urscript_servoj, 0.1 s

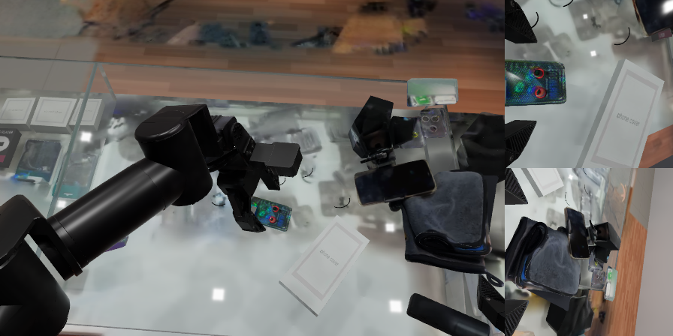R joints 22 -9 -30 -154 9 67 52, 372 -344 177, 79 18 -58, 25 -97 3, 103. L joints -62 20 -71 -65 -1 20 -71, 512 18 23, -11 -39 -91, -96 26 0, 89. Camera 164 27 804, 49 3 -87, 7 -100 0
servoj([0.3876, -0.1493, -0.5309, -2.6861, 0.1639, 1.1779, 0.9049]) # right
rq_move(0) # right
servoj([-1.0872, 0.3516, -1.2426, -1.1342, -0.0237, 0.3540, -1.2407]) # left
rq_move(35) # left

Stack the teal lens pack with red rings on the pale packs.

servoj([-1.0760, 0.3428, -1.2445, -1.1166, -0.0259, 0.3484, -1.2253]) # left
rq_move(133) # left
